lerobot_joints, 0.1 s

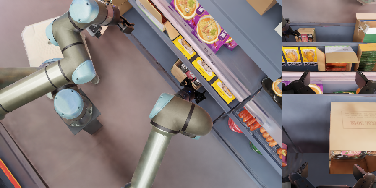R joints 118 -18 105 -226 -111 18, 578 41 -170, 79 1 -62, -2 100 0, 87. L joints 73 -127 113 -104 -82 -14, 370 375 425, 48 2 -88, -1 100 2, 88. Camera 66 -86 1655, 13 16 -98, 77 -64 0
{"right_j1.pos": 117.7, "right_j2.pos": -18.3, "right_j3.pos": 105.4, "right_j4.pos": -226.4, "right_j5.pos": -111.4, "right_j6.pos": 17.9, "right_grip.pos": 99, "left_j1.pos": 73.4, "left_j2.pos": -127.3, "left_j3.pos": 112.8, "left_j4.pos": -103.5, "left_j5.pos": -81.6, "left_j6.pos": -14.0, "left_grip.pos": 100}

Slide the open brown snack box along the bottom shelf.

{"right_j1.pos": 117.6, "right_j2.pos": -18.1, "right_j3.pos": 105.2, "right_j4.pos": -226.3, "right_j5.pos": -111.3, "right_j6.pos": 17.8, "right_grip.pos": 96, "left_j1.pos": 73.4, "left_j2.pos": -127.3, "left_j3.pos": 112.8, "left_j4.pos": -103.5, "left_j5.pos": -81.6, "left_j6.pos": -14.0, "left_grip.pos": 100}
